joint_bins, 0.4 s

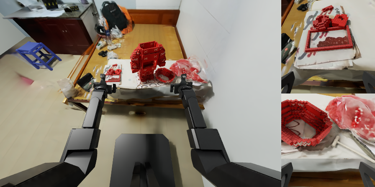R joints -5 8 0 -86 1 1 34, 603 -269 103, 84 -9 -53, 0 -99 16, 99. L joints 5 -9 0 86 1 -1 -34, 600 276 100, 83 8 -55, 0 -99 -14, 99. Torso joints 40. Base. Camera 217 23 622, 50 0 -86, 0 -100 0

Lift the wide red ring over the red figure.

128 128 128 128 128 128 128 253 128 128 128 128 128 128 128 255 128 144 133 128
